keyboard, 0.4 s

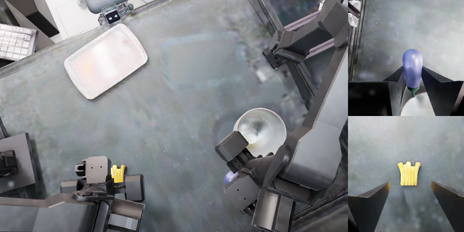R -171 684 -83, -2 99 15, 100 0 8, 74. L 144 621 -57, -20 97 -14, -63 -2 78, 24. Camera 749, -1 99 13, 100 1 0

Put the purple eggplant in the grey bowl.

L> d43 r32 w71 i7 q7 l8 x12
